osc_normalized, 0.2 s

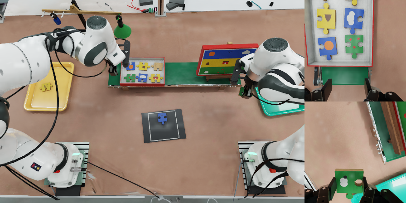R 300 -417 179, -9 -13 -99, 93 -37 -3, 50. L 446 246 190, 4 2 -100, -100 3 -4, 62. Camera -39 29 1042, 32 3 -95, -1 -100 -3

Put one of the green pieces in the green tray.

[0.022, -0.124, -0.014, -0.002, 0.002, -0.065, 0.76, 0.060, -0.118, 0.000, 0.001, 0.000, -0.020, -0.38]
